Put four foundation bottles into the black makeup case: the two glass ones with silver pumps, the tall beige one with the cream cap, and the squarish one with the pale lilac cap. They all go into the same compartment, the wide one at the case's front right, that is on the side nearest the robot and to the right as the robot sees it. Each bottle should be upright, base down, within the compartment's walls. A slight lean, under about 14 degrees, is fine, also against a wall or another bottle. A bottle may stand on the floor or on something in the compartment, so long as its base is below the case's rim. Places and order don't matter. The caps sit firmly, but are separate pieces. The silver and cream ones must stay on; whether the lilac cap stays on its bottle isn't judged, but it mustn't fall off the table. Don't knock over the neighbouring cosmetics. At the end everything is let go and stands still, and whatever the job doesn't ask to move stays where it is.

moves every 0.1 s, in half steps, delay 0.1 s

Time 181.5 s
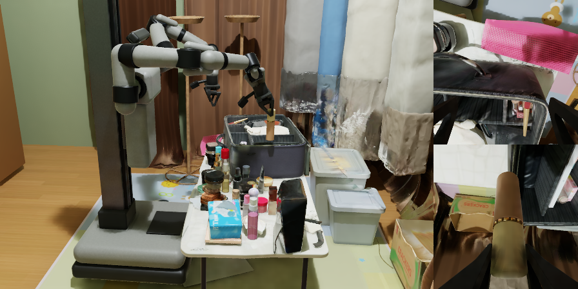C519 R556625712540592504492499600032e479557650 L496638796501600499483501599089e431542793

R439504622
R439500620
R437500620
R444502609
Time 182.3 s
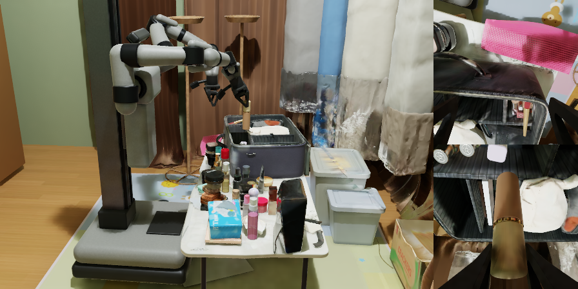C519 R535627753540591504491500600032e481559670 L496638796501600499483501599089e431542793

R487500531
R493500513
R500498504
R504496500
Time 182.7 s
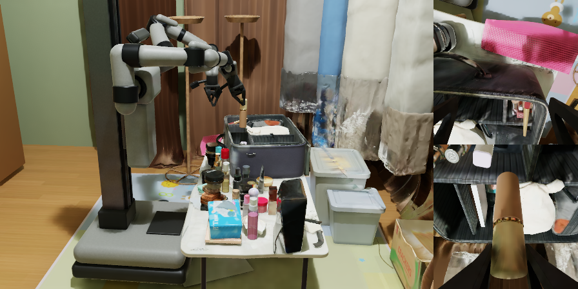C519 R533628757540592504491500600032e481560673 L496638796501600499483501599089e431542793

R504498500
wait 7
R500520500
R500542500
R498572500
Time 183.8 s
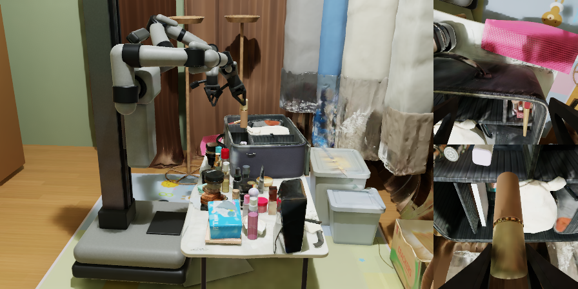C519 R534631757541591502493501600032e481562674 L496638796501600499483501599089e431542793

R498584504
R496588504
R495588507
R495580507
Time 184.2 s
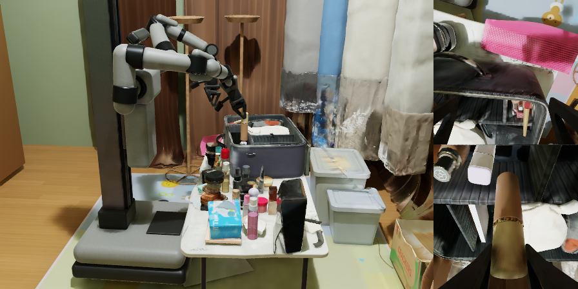C519 R534646756541591502493501600032e483569676 L496638796501600499483501599089e431542793

R493574507
R495566507
R495560507
R494552505
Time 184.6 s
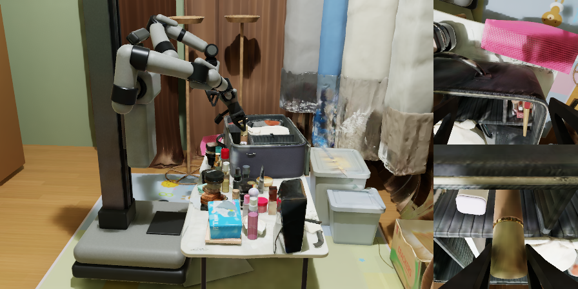C519 R534662756541591502493501600032e484577679 L496638796501600499483501599089e431542793

R494546505
R494536505
R496530504
R496522504
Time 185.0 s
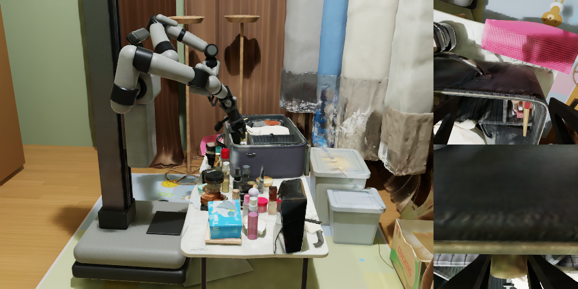C519 R534669757540591502493501600032e484582680 L496638796501600499483501599089e431542793

R496516504
R496508504
R498504504
hold
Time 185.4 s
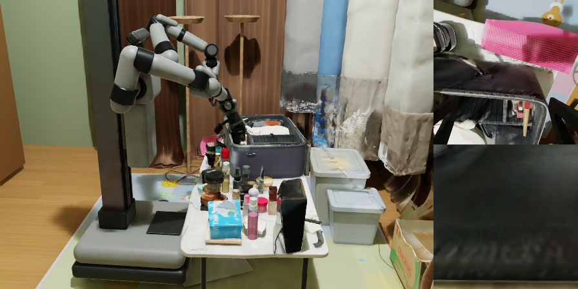C519 R534671757540592502493501600032e484584681 L496638796501600499483501599089e431542793

hold
R496502500
R496502500
hold
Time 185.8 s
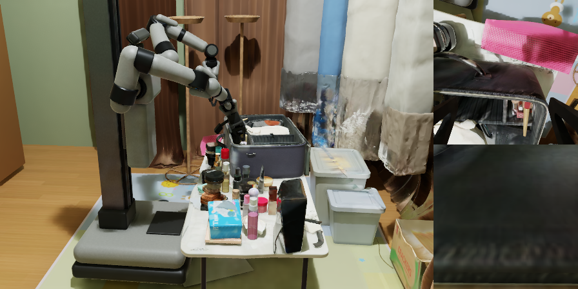C519 R534671757540592503493500600032e484584681 L496638796501600499483501599089e431542793

hold
R500500500500500500514
R500498500500500500512
R500486500500500500508
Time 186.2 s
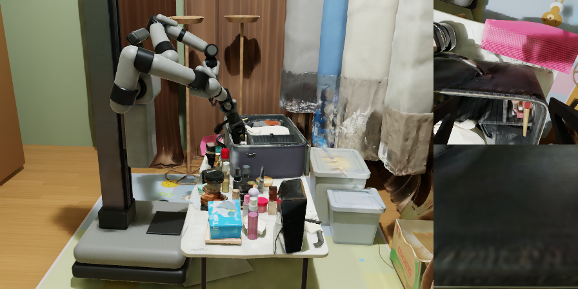C519 R534672757540592503492500600043e484583681 L496638796501600499483501599089e431542793

R500474500
R504446498
R507428493
R505404486
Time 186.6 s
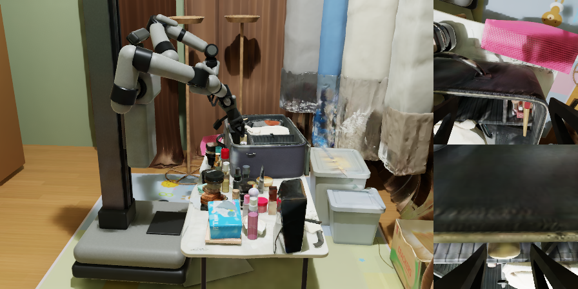C519 R533665759540592505492498600043e484579679 L496638796501600499483501599089e431542793

R502392478
R501398462
R499412448
R497434442
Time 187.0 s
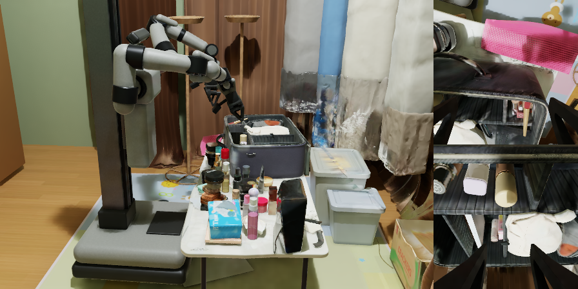C519 R530643754539592505491498600043e483566671 L496638796501600499483501599089e431542793

R497444448
R496462458e494478458
R497472470e495486468
R500486482
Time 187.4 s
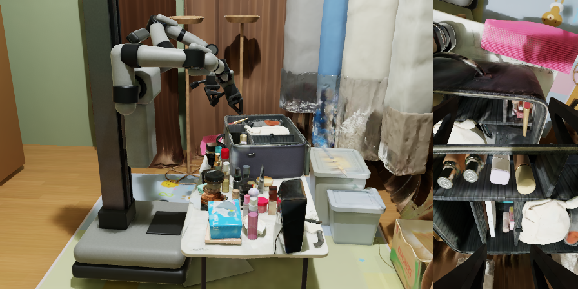C519 R529635747540592505492498600043e481560664 L496638796501600499483501599089e431542793

R501494490
R499498494
R500498496
R502498496
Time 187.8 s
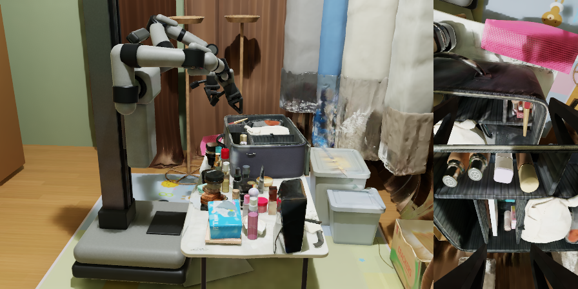C519 R529634746540591504492499600043e481560662 L496638796501600499483501599089e431542793

R502498496
hold
hold
hold
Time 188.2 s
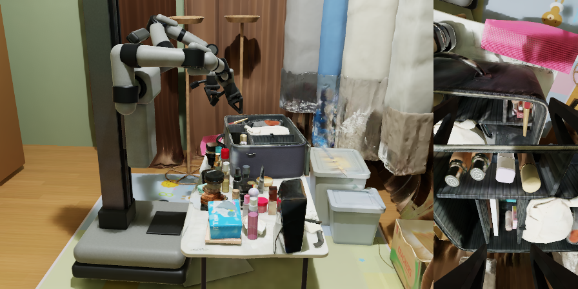C519 R529634745540592504492500600043e481560662 L496638796501600499483501599089e431542793

hold
hold
hold
hold
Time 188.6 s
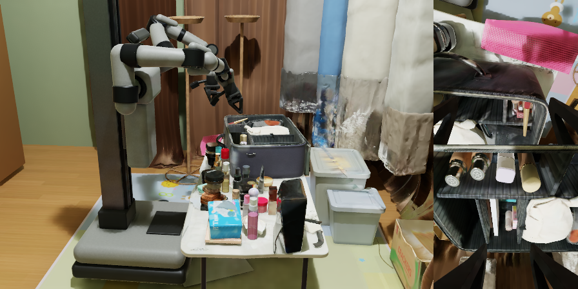C519 R529634746540592504492500600043e481560662 L496638796501600499483501599089e431542793

hold
hold
hold
hold
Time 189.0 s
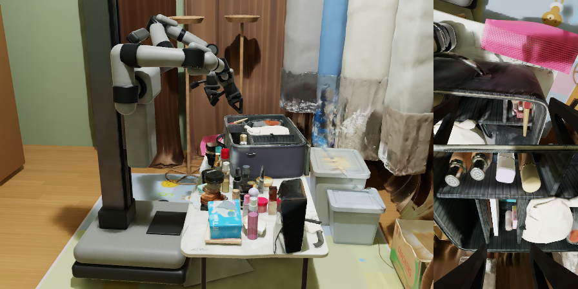C519 R529634746540592504492500600043e481560662 L496638796501600499483501599089e431542793

hold
hold
hold
hold
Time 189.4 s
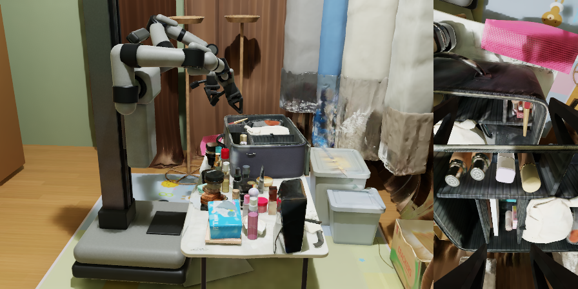C519 R529634746540592504492500600043e481560662 L496638796501600499483501599089e431542793

done
